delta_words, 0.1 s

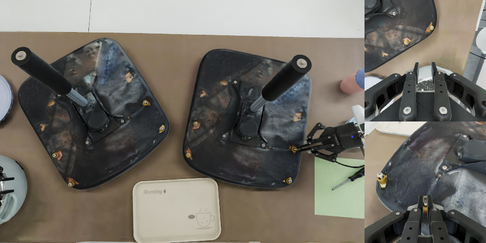R 407 773 30, -73 64 -24, -31 1 95, 9. L -425 601 -68, 1 100 0, 6 0 -100, 26. Camera 874, 1 99 15, 100 -1 0

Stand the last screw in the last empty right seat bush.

R down 5 away 1 tipaway 0 close 9 L right 0 close 1
